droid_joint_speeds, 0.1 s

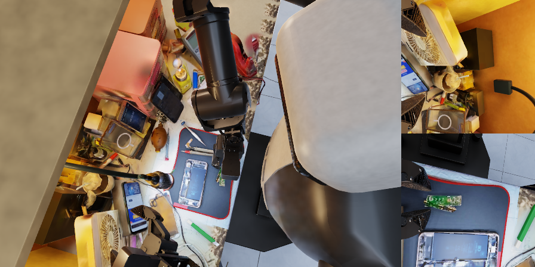R joints 98 -158 -47 -124 -72 36 -21, 153 -5 17, -5 34 -94, 99 14 0, 31. L joints 24 24 19 -157 62 73 32, 374 232 243, 79 -11 -60, -15 -99 -1, 92. Camera 207 107 884, 6 -23 -97, -97 -25 0

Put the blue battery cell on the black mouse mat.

[-0.11, 0.03, -0.06, -0.14, -0.13, 0.07, -0.03, 0.67, 0.00, 0.00, 0.00, 0.00, 0.00, 0.00, 0.00, 0.00]
